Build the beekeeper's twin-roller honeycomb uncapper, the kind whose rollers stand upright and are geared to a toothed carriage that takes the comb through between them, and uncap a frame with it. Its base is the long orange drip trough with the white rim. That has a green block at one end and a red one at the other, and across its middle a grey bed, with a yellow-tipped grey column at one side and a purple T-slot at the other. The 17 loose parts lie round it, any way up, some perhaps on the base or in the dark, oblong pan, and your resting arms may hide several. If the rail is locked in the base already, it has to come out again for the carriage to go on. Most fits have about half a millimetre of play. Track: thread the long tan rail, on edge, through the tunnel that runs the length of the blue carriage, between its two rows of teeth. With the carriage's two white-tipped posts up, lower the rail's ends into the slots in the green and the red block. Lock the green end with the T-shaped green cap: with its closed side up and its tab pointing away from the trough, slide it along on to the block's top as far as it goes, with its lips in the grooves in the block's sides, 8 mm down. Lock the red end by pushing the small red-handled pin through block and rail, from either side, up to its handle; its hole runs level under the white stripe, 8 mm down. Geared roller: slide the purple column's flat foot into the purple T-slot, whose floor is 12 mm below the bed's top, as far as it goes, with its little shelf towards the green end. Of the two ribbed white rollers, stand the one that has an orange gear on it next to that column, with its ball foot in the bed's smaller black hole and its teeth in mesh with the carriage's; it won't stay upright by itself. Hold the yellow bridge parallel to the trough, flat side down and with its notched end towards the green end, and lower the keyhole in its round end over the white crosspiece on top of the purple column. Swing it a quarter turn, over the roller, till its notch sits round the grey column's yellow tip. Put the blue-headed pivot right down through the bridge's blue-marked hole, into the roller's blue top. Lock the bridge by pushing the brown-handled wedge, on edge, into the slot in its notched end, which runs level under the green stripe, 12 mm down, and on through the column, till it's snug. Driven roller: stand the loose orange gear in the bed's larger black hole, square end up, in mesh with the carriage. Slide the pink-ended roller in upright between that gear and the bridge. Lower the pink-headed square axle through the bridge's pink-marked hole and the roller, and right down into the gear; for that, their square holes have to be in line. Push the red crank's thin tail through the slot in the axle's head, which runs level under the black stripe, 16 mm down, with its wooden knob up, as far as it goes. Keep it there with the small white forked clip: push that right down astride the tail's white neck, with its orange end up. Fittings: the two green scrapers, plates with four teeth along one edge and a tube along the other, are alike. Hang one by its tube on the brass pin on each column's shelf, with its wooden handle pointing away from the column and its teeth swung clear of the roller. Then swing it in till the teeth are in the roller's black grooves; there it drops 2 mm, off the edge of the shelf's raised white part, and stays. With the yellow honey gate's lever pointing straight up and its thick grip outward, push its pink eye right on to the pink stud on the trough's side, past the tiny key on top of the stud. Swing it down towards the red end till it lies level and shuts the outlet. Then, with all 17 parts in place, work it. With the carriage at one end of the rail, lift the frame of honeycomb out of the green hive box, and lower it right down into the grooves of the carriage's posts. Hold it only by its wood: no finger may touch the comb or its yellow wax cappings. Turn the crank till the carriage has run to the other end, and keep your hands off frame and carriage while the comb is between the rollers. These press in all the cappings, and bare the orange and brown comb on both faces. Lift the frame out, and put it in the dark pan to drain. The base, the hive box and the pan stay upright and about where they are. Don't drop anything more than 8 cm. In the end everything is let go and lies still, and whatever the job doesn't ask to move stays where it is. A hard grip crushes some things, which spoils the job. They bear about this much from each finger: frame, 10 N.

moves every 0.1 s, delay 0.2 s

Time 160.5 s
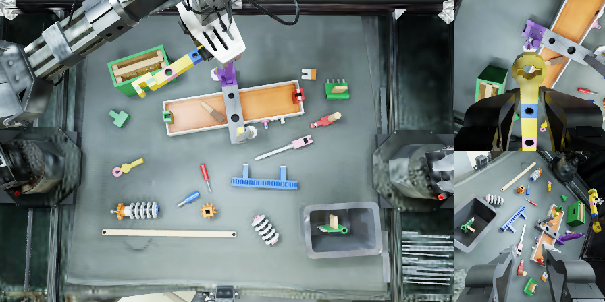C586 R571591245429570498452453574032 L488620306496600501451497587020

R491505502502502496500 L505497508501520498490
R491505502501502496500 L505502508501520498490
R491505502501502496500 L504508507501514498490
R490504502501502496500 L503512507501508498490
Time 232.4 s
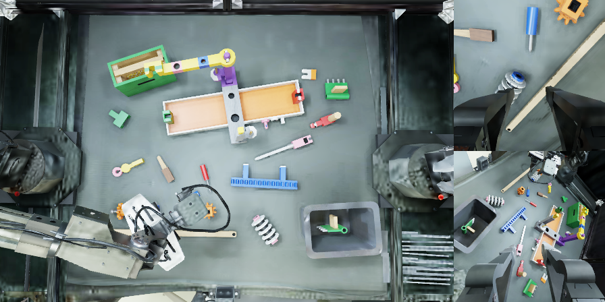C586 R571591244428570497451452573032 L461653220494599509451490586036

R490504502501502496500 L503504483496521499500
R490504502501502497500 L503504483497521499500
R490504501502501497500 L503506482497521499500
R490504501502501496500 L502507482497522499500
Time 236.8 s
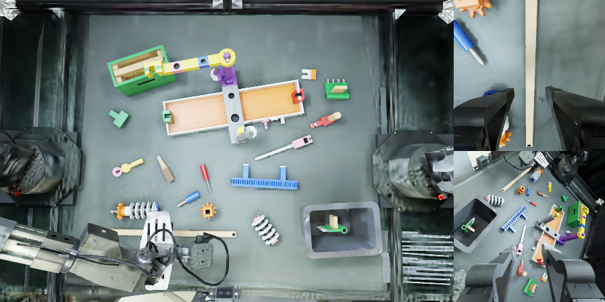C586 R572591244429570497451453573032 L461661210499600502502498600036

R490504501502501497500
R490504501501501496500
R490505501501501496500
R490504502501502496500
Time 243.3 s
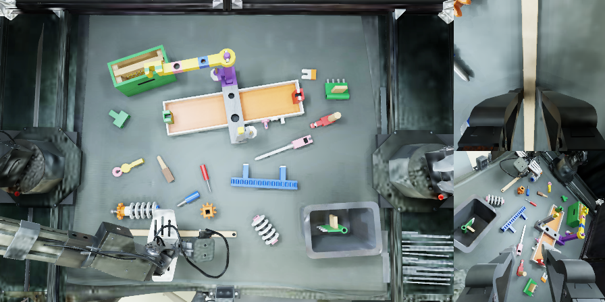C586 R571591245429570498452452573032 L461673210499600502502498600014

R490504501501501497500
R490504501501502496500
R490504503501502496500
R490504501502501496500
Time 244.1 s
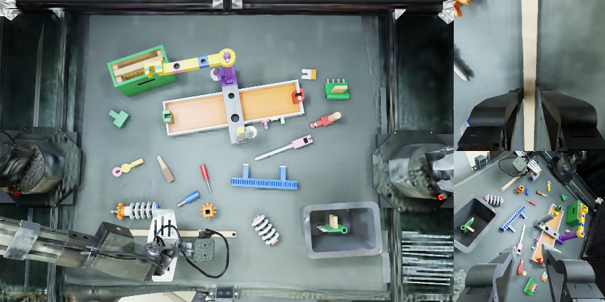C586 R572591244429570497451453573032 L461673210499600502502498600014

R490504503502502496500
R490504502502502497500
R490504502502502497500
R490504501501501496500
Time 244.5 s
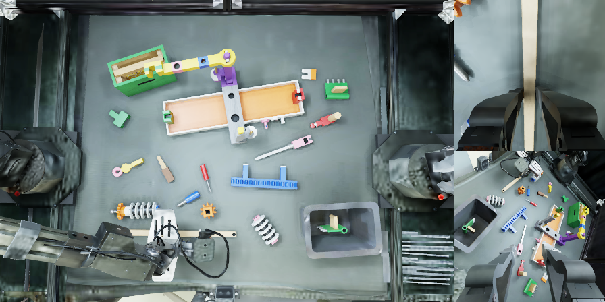C586 R571591245429570498452452573032 L461673210499600502502498600014

R491505501502501496500
R491505503501502496500
R490504502502501496500
R490504503502502497500
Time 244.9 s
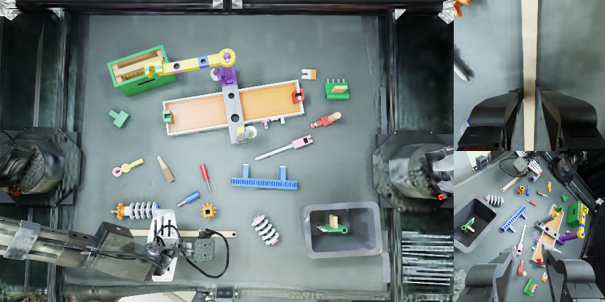C586 R572591244429570497451453573032 L461673210499600502502498600014

R490504502501502497500
R490504501501502497500
R490504501501502496500
R490505501502501496500
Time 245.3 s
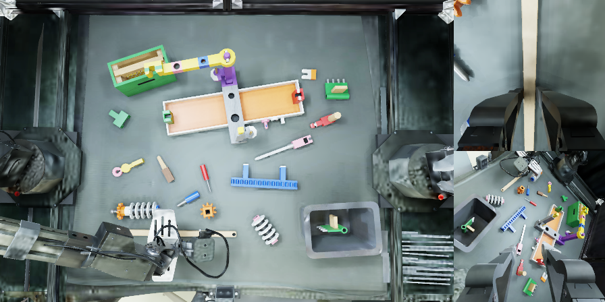C586 R571591245429570498452453574032 L461673210499600502502498600014

R490504502502501496500
R490504501502501496500
R490504502501502497500
R490504502501502497500
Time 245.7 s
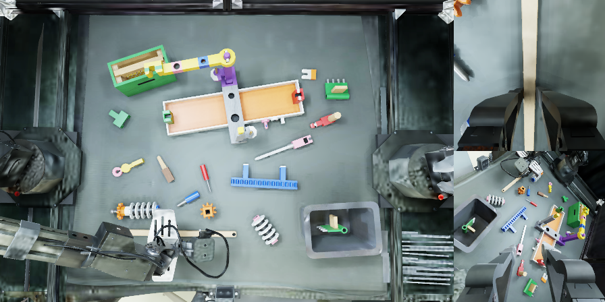C586 R572591245429570498451453573032 L461673210499600502502498600014

R490504502502502496500
R490504502502502496500
R481509497496503494500 L500485500
R472513492491504491500 L500470500
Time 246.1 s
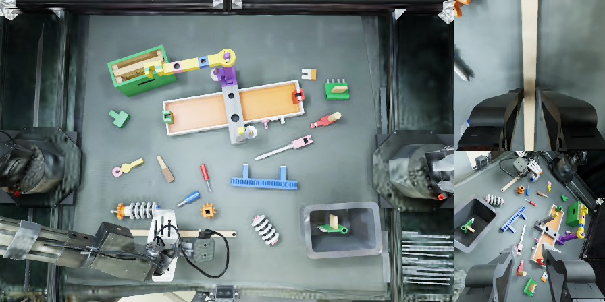C586 R572591245429570498452453574032 L461673210499600502502498600014

R473512498492507491500 L501471499
R470514495490505490500 L508469508503503496490
R466516492486505489500 L514468517508506495490
R471512497490506491500 L513473515507505496490
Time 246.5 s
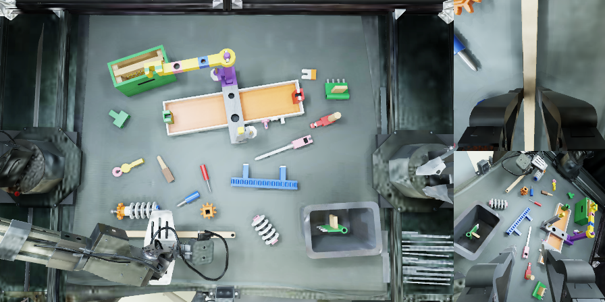C586 R566593242433574492451464579032 L461667211498600505503495600014

R470513498489507491500 L517479521510507495490
R466514495486507491500 L521482528513509494490
R462516497483509490500 L527481534517510493490
R461517499482511489500 L528482536518509494490
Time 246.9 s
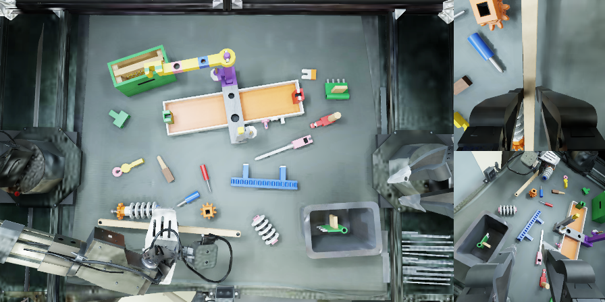C586 R558597239440578484452481586032 L465661217502598518512482598014

R471511502488508492500 L520488525512505496490
R472512502488508493500 L520487526512505496490
R469514503486510492500 L524485530515506495490
R474511505489509493500 L519487524512504496490
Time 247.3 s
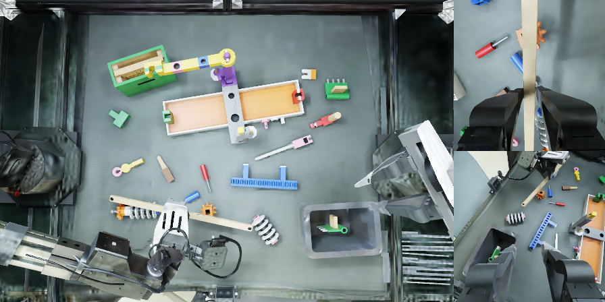C586 R549601237446580475458500591032 L472657226510594534520465591014

R473512506489510493500 L520485525513504496490
R469514506487511492500 L524481528515506495490
R474512506490509494500 L519484522512504496490
R474513507489510494495 L520482524513504496490
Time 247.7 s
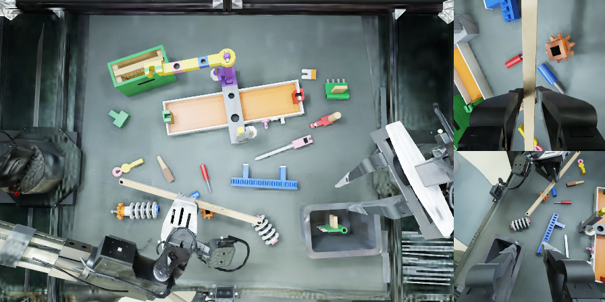C586 R542605237449580468468516593032 L478653234517586548525449582014

R471515508486512493495 L524478528516505495490
R475513509489510493500 L519482522512504496490
R474515510489511493500 L518482521511503496490
R471517510486512492500 L519480521512503496490
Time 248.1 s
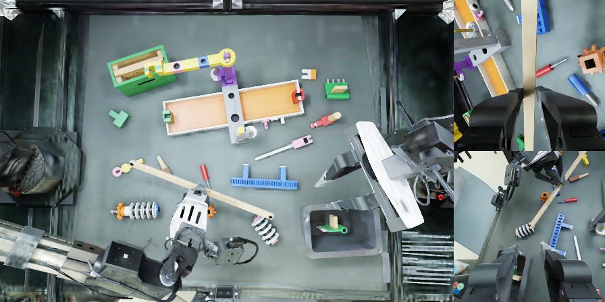C586 R535608238451579462478530593028 L484648240523577560528436571014

R467521512484514491500 L514484516509502497490
R467521514484516491500 L508489511505500497490
R467523514484516491500 L504493507502499498490
R468524515484516492500 L503495505
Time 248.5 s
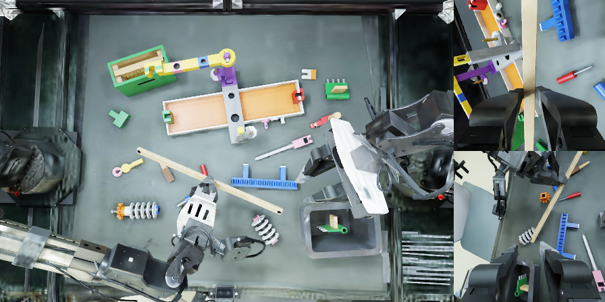C586 R526614240453576456493547588028 L488645244527570566529429564014

R469525517484517492500 L503495505
R469526517484517491500 L503495505
R471527516486516491500 L503495505
R474525514488514493500 L503495505
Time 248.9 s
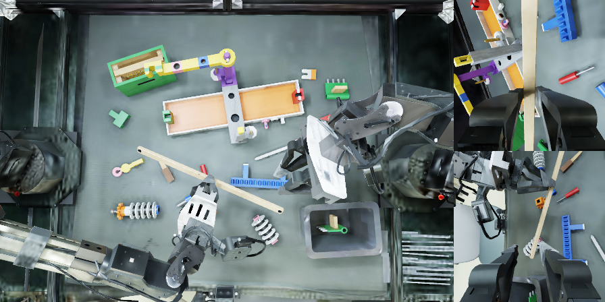C586 R517621244451572450511562578028 L488645244527570567529428563014

R478522513490512494500 L503495505
R483516512493510495500 L502495504
R486515508495507496500 L501497503
R487513506496505497500 L500497502
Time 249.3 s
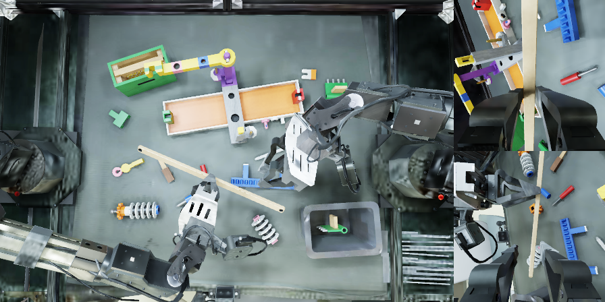C586 R511628247450569448523569569028 L489644245526569567528428563014

R487513505497505498500 L501497501
R488512504498504498500 L501497501
R490511502498503498500 L501497501
R492510501498502498500 L501497501
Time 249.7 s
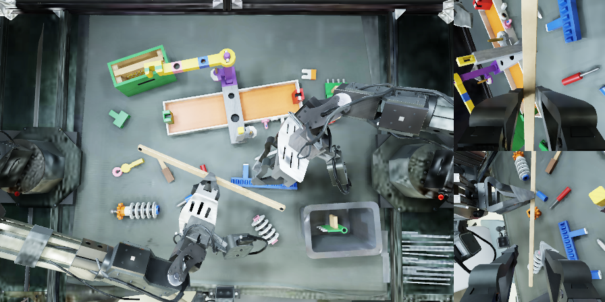C586 R509631247449569449527570566028 L489644245526569567528428563014

R492509502498502498500 L500498501
R492510501
R491510500 L500498500
R492509501 L500498500
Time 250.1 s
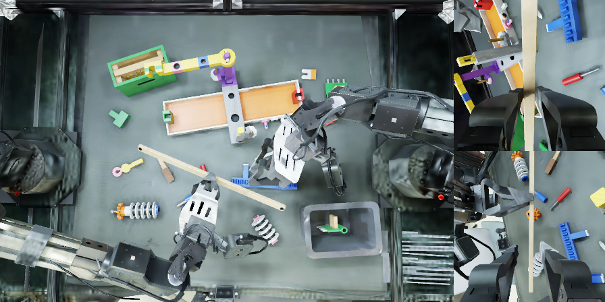C586 R507632247449568448528570565028 L489644246526569567528428563014

R494508502 L500498500
R494506503 L500498500
R495506504
R495506504
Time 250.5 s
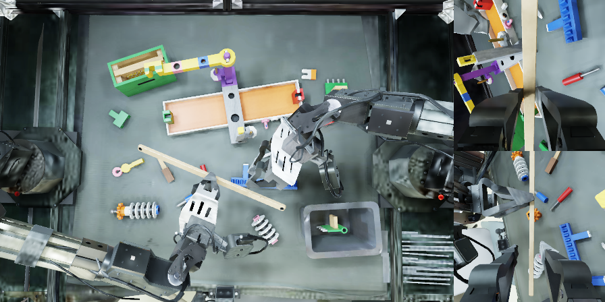C586 R507633246449568448528570565028 L489644246526569567528428563014

R495506504
R495506504
R495506504
R495506504
R495506504
R496504503
R497502503
R498501503
R498500503
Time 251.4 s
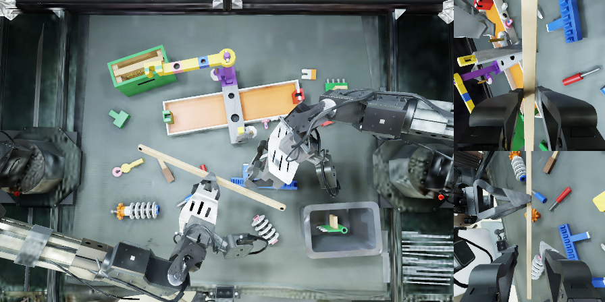C586 R506634246449569448529571565028 L489644246527569567528428563014

R499500502
R499500502
R499500502
R499500502
R499500502
R499500502
R499500502
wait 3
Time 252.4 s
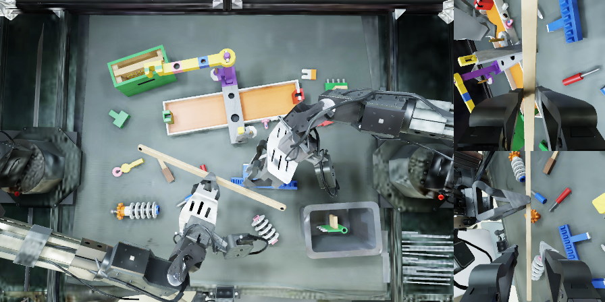C586 R505634246449568448529571564028 L489644246527569567528428563014

R501501500
hold
R502502500
R502501500
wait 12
R498501499502500500500
R497503497
R497504496503499499500
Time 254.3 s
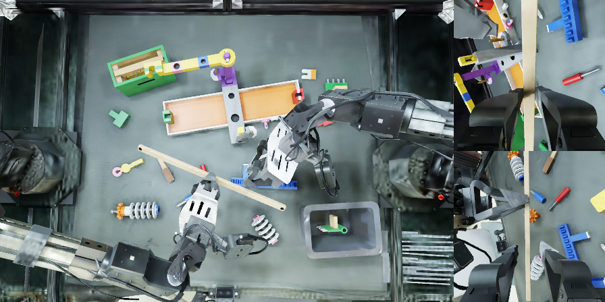C586 R506635247449569448530570565028 L489644246527569567528428563014

R496505493503499499500
R495506492503499499500
R495506492
R495507493502499498500
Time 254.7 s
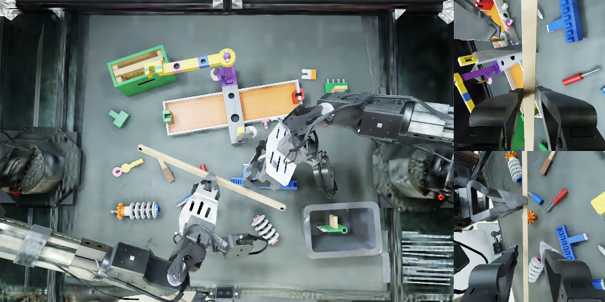C586 R505636246449571451530568567028 L489644246527569567528428563014

R495508493502498498500
R494507493502498498500
R493504494
R492505493
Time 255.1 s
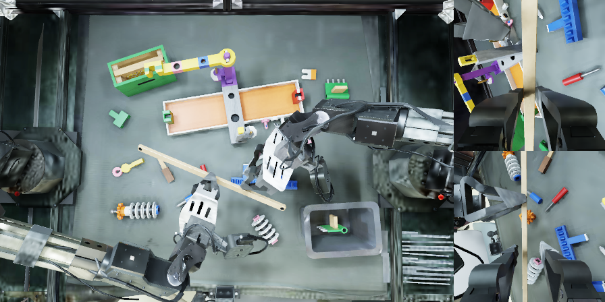C586 R504639244451573452530566569028 L489644246527569567528428563014

R492506493
R492505493
R492505493
R492504493
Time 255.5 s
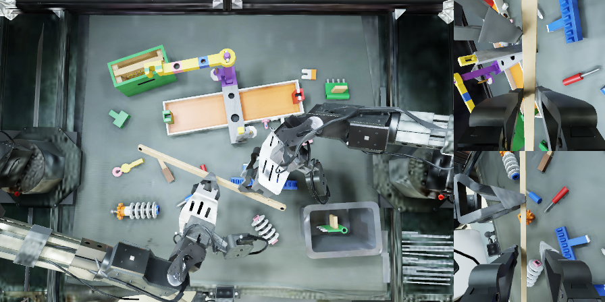C586 R503641243451573452531565569028 L489644246527569567528428563014

R492505493
R492505492
R493503494
R494500495
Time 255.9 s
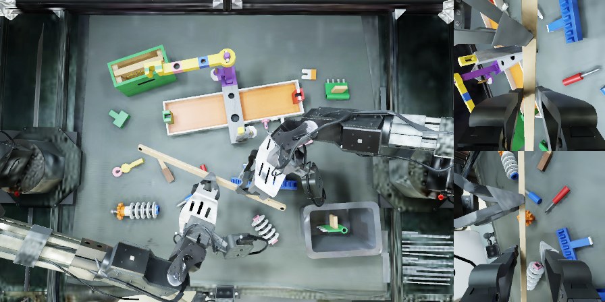C586 R502643242451573452531565569028 L489644246527569567528428563014

R496500496
R496499496
R496499497
R496499497
R496499497
R496500496
R496500497
R497499497
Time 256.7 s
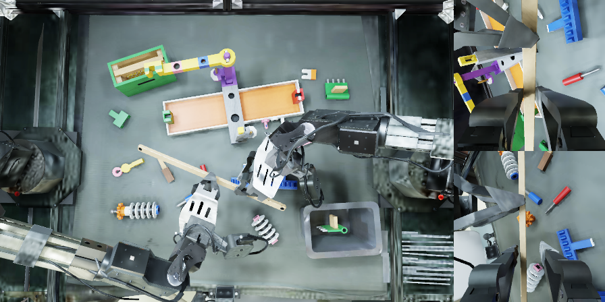C586 R501643241451573452531565569028 L489644246527569567528428563014

R497499498
R498499497
R498499497
R498499497
R498499497
R498500497
R498499498
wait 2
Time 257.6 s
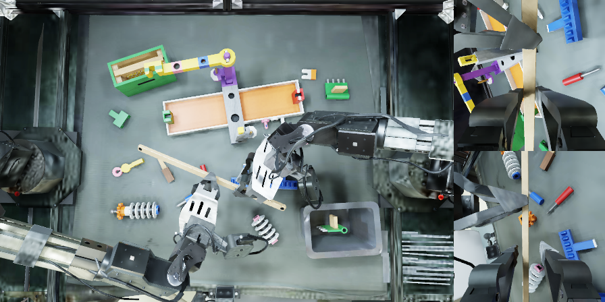C586 R501643241452573452531566569028 L489644246527569567528428563014

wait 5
R500501500500500500473
R500501500500500500473
R500501500500500500486
R501502502500501500493
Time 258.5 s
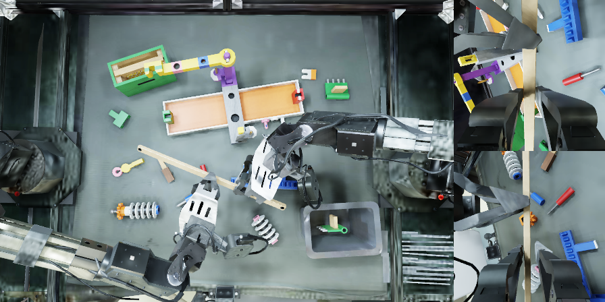C586 R500642240451573452530566569009 L489644246526569567528428563014

R501501502500501500493
R501502501500501499493
R501502501
R501501501
